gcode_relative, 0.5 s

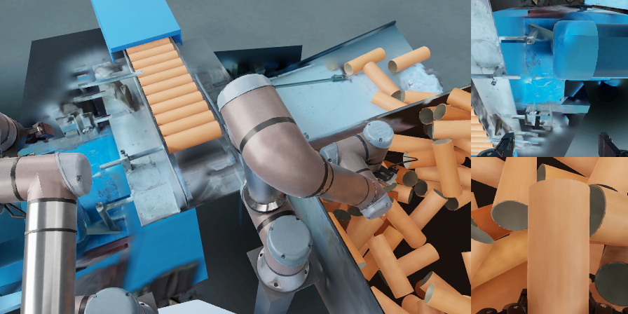R 119 -545 208, -3 -2 -100, -45 89 0, 56. L 380 289 598, 49 -2 -87, 1 100 -1, 88. Camera -317 56 1390, 50 -21 -84, -39 -92 0

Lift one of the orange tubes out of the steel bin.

T1 G91 G1 X0.8 Y0.6 Z96.5 A0.0 B0.0 C0.0 S17.1
